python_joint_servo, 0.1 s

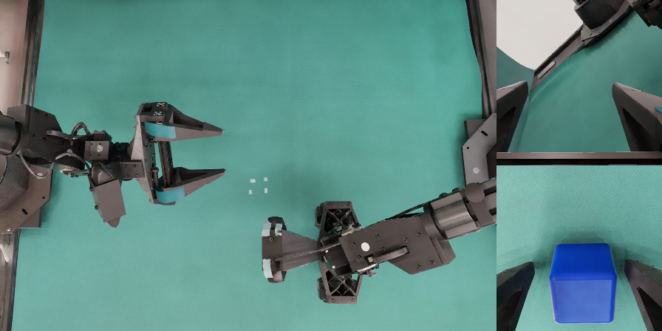R joints 21 16 24 1 49 22, -140 -122 21, 0 1 -100, 100 -1 0, 62. L joints 0 3 64 0 -68 45, 1 66 158, 0 -100 0, -71 0 -71, 62. Camera -155 5 778, 22 1 -98, -1 -100 -2
right.servo_j([0.368, 0.272, 0.422, 0.010, 0.860, 0.379])
right.gripper.move(0.062)
left.servo_j([-0.002, 0.061, 1.120, 0.000, -1.179, 0.787])
left.gripper.move(0.062)

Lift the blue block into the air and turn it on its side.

right.servo_j([0.369, 0.273, 0.422, 0.009, 0.860, 0.381])
right.gripper.move(0.059)
left.gripper.move(0.063)
